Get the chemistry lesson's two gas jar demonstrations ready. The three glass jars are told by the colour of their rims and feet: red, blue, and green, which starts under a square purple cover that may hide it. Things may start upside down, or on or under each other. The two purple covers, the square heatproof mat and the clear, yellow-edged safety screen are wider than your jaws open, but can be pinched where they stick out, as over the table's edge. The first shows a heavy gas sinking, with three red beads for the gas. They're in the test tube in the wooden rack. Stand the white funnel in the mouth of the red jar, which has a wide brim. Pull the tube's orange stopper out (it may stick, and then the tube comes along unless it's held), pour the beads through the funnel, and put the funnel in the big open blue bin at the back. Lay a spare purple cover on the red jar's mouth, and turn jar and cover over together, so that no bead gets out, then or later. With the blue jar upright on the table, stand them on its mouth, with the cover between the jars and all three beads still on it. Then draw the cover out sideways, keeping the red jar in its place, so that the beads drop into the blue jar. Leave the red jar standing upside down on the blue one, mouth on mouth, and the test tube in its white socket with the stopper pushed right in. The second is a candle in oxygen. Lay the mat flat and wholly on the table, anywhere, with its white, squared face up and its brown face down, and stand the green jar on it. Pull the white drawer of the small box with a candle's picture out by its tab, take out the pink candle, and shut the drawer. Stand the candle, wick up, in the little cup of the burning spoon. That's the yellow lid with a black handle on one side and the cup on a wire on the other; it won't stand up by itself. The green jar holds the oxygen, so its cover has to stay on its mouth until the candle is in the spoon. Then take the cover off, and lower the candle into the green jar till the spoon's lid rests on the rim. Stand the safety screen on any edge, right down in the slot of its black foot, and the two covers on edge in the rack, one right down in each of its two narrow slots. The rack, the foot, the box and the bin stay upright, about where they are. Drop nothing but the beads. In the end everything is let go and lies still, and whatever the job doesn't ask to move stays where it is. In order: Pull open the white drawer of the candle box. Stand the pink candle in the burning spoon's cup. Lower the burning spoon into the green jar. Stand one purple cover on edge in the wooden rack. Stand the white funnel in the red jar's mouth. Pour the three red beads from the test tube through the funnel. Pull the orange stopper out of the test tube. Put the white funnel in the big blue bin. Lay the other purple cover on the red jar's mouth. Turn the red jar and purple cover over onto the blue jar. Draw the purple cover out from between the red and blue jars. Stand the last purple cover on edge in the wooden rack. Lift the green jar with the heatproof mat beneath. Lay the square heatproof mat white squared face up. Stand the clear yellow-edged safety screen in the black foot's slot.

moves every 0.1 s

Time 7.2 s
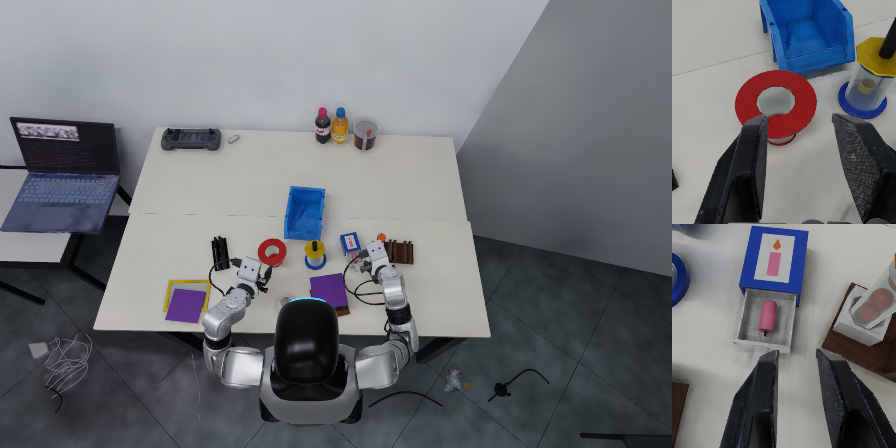C562 R534767360475574562592500538022e551745296 L458748348530546584594503465036e432751287

R518492500484507495500 L539507512495508500500
R507493501483505498500 L540506513495508500500
R499495503483504500500 L540505514496507500500
R495498509482506498500 L540505514496507500500
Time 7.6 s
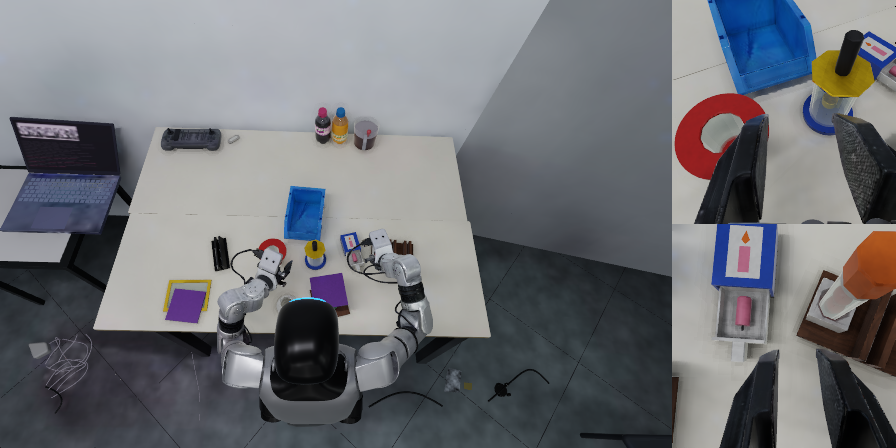C562 R537763362483585550595500532022e555732305 L472749352538549579590501456036e437751296

R489501514481507496500 L539504515496507501500e509490522
R488504512483506496500 L530503513497505501500e501489517
R488515505487505497500 L523503509498505500500
R489520501492504498500 L518502506498503499500
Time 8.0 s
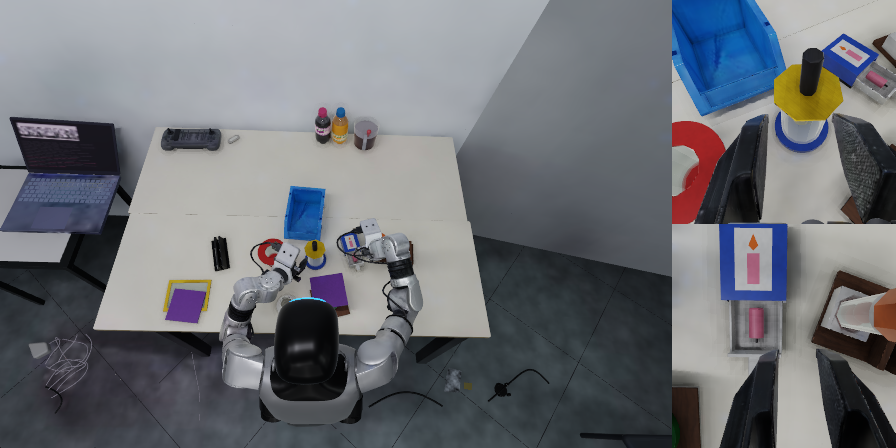C562 R531766365488593535596502528022e549724315 L482751356542552574587501450036e439748301

R487518502497503499500 L513499508500502500500
R490512504499503499500e495498503 L510498508e497491509
R492508504e498494503 L506498506e492490507
R492506503 L504497504
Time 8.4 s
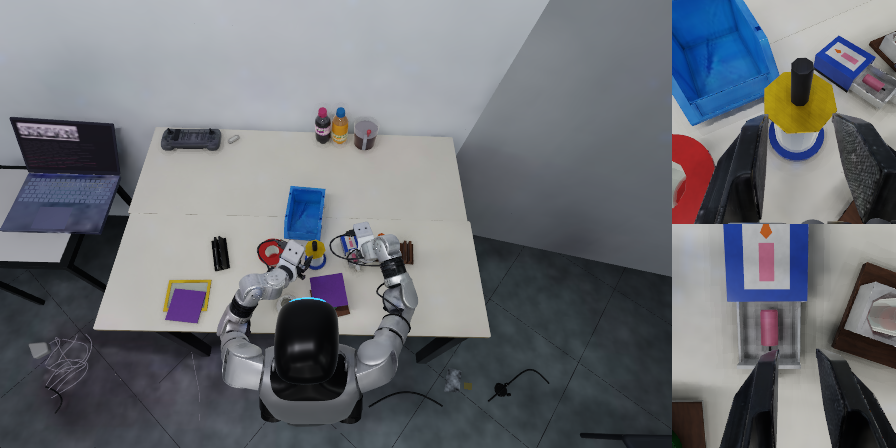C562 R528772365491594532596500527022e546725316 L485751357543552574586502449036e439746303

R492504503 L504496502
R494502504 L501496504
R493502503500501501500 L500496504
R494503503 L499496504e493493504
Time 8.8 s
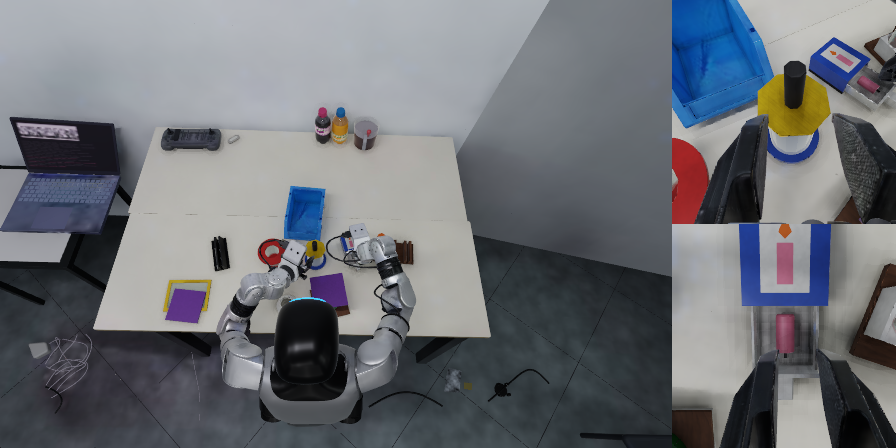C562 R525774365490594531596501527022e545726316 L486751357543552574586501449036e438746303

R495503503 L499496503e492492503
R496500504 L500498501
R499499504e501494502 L502499500
R501498504e502493501
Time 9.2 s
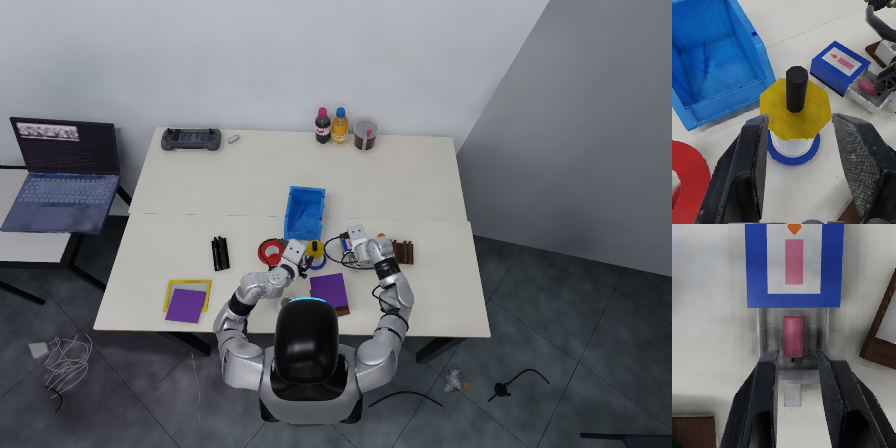C562 R525776365491595531596500527022e544727316 L486751358543552574586501449036e437744304

R500497503
R499495504
R499493504
R500493504
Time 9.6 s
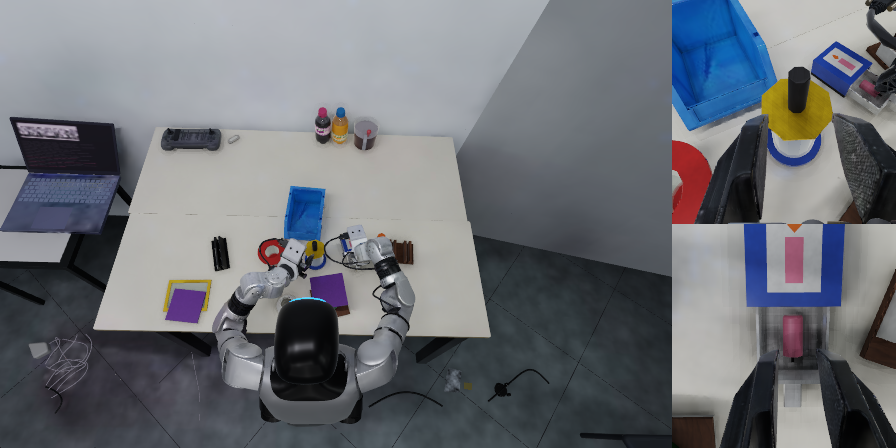C562 R524776365491595531596500527022e544726316 L486750358543551574586501449036e436744304

R500495504
R501496503
R501498502
hold
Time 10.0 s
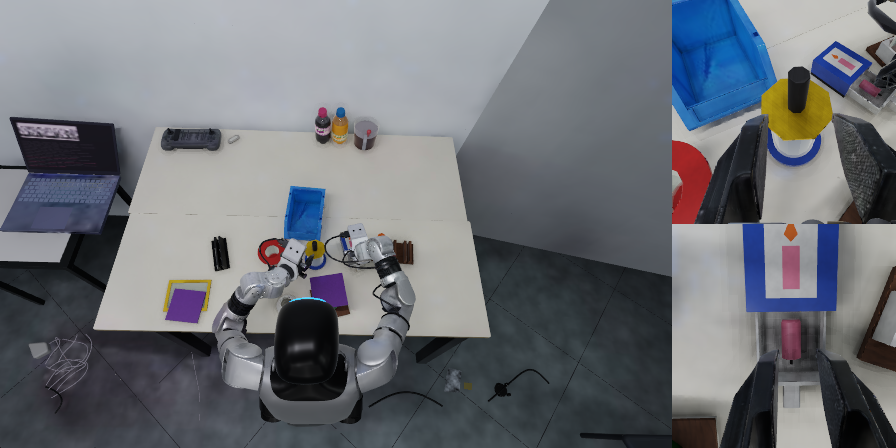C562 R524775366491594532597501525022e544725316 L486750358543552574586501449036e436744304

hold
hold
R498504501 L505504507
R497508501 L509508513499498500500
R497508501 L507508513
